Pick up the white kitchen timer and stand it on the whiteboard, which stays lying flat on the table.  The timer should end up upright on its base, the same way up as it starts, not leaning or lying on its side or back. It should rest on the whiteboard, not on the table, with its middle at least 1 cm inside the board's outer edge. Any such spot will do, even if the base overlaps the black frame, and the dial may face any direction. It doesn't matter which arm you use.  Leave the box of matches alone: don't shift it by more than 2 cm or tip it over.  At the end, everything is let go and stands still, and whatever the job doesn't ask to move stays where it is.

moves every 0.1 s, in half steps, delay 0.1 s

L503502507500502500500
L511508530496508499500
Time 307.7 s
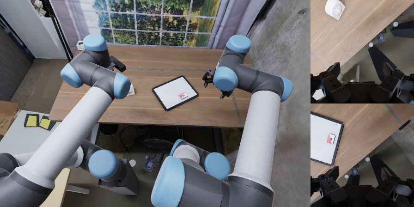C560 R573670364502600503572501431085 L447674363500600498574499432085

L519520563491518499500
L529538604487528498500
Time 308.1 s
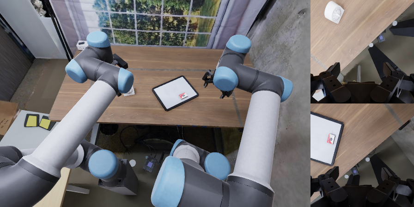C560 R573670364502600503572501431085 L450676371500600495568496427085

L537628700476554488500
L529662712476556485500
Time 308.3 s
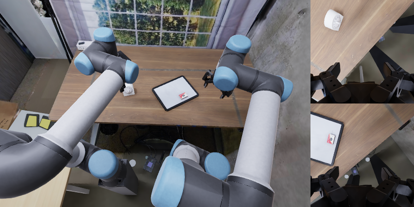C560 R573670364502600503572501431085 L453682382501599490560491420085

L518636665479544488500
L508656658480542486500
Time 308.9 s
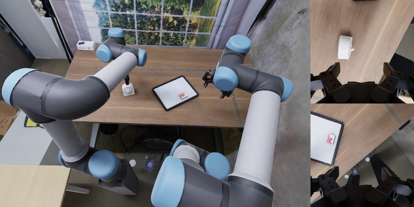C560 R573670364502600503572501431085 L455710412505597477534477409085

L490598559491520491500
L493560534496512495500
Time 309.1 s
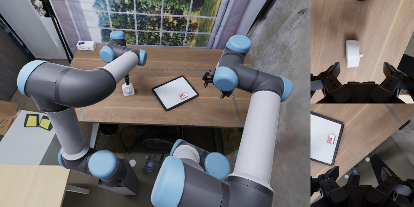C560 R573670364502600503572501431085 L454718417507596474528474408085

L496534517497506498500
L498518506
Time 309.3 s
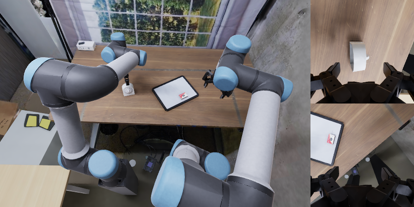C560 R573670364502600503572501431085 L454721419507596474526473407085

L499510502
L498506499
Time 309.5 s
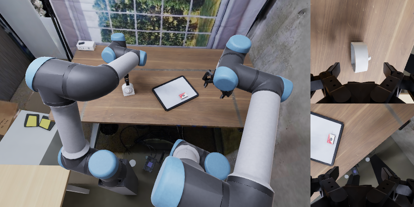C560 R573670364502600503572501431085 L454722419507596473526472407085

L498504499
hold
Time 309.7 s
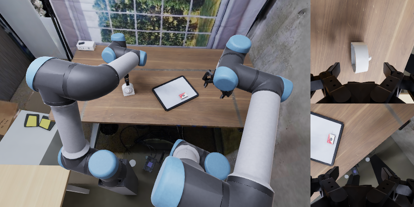C560 R573670364502600503572501431085 L454722419507596473525472407085

hold
hold
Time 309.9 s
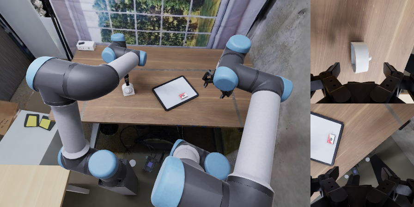C560 R573670364502600503572501431085 L454722419507596473525472407085

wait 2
L500506497500500500464
L501512496500500500464
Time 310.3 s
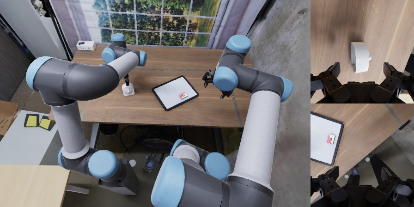C560 R573670364502600503572501431085 L454722419507596473525472407085

L500516493500500500464
L501520491
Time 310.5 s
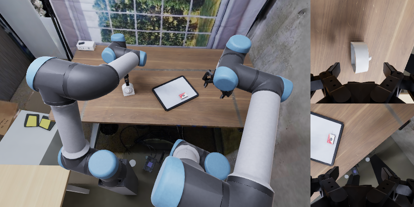C560 R573670364502600503572501431085 L454723419507596473525472407071

L501520491500500500478
L501520491500500500492
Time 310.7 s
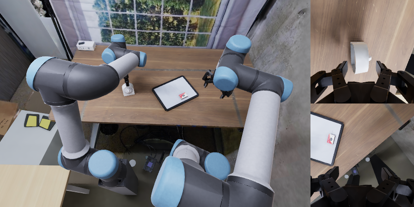C560 R573670364502600503572501431085 L453724419507596473525472407049

L501520491
L503518492
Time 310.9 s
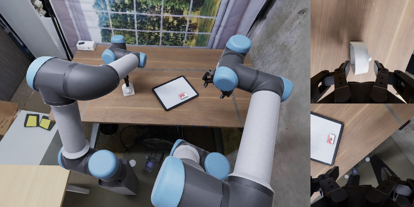C560 R573670364502600503572501431085 L453725418507596473526472407049

L503516492
L503516492
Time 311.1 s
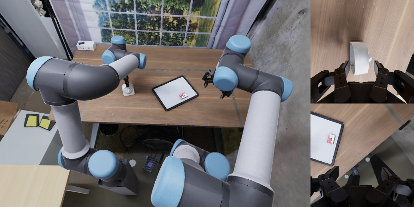C560 R573670364502600503572501431085 L453726418507596473526472407049

L505514493
L505514493
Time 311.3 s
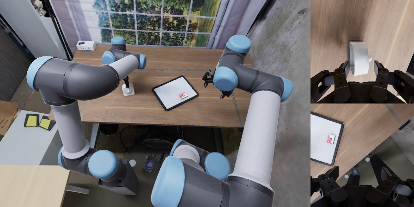C560 R573670364502600503572501431085 L453727418507596473526472407049

L503512495
L503512495
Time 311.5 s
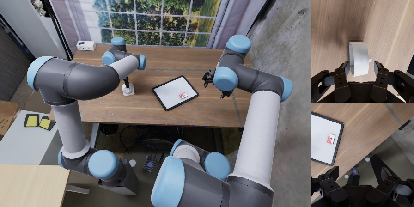C560 R573670364502600503572501431085 L453727417507596473526472407049

L503510495
L503510495
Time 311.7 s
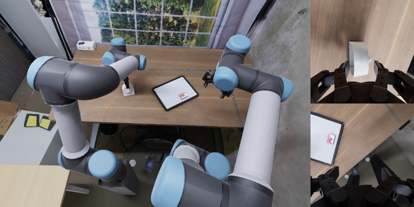C560 R573670364502600503572501431085 L453728417507596473526472407049

L503510495
L505510496
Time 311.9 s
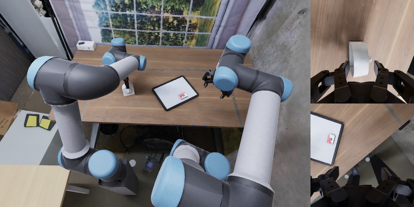C560 R573670364502600503572501431085 L453728417507596473526472407049

L506512495
L506512495
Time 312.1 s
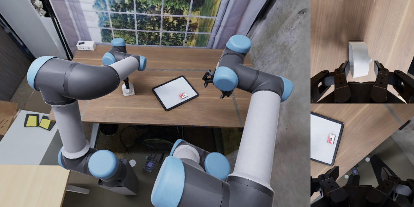C560 R573670364502600503572501431085 L453729417507596473526472407049

L505512493
L503510495
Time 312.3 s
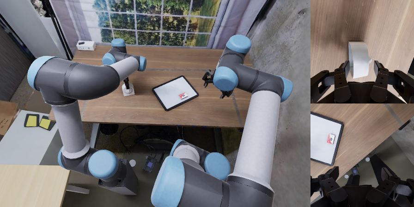C560 R573670364502600503572501431085 L453729417507596473526472407049

L503508495
L504506498
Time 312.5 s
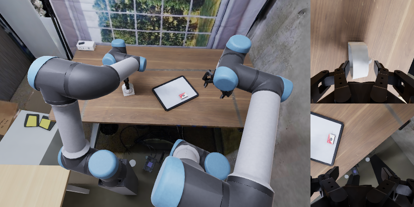C560 R573670364502600503572501431085 L453730416507596473526472407049

L504504498
L504504498
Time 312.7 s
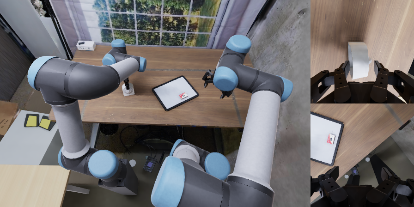C560 R573670364502600503572501431085 L454730416507596473526472407049

L504504498
L504504498
L504502498
hold
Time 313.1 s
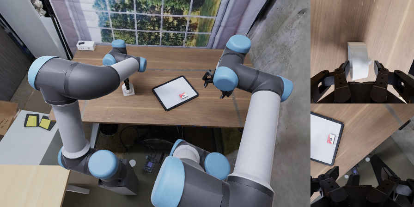C560 R573670364502600503572501431085 L454730416507596473526472407049

hold
hold
